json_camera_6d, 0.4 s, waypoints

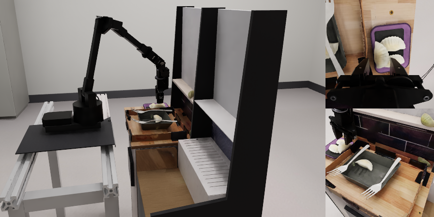R -14 -42 1298, -2 85 52, -12 -52 85, 36. Camera 451, 0 -94 -33
{"arm": {"position": [-0.014, -0.042, 1.298], "rotation": [-0.993, 0.045, -0.109, -0.116, -0.521, 0.846], "gripper": 0.036}}

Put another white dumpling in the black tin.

{"arm": {"position": [-0.014, -0.046, 1.301], "rotation": [-0.986, 0.061, -0.157, -0.165, -0.526, 0.834], "gripper": 0.036}}
